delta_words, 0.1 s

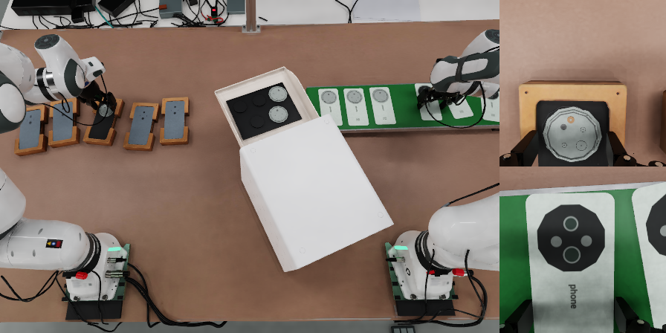R 669 999 610, 0 100 0, 100 0 -1, 80. L -589 1005 625, 0 100 0, 99 0 -11, 67. Camera 1047, -2 94 35, 100 2 0

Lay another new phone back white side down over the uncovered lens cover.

R down 3 away 1 tipaway 0 close 5 L right 1 up 8 near 1 tipaway 0 close 1
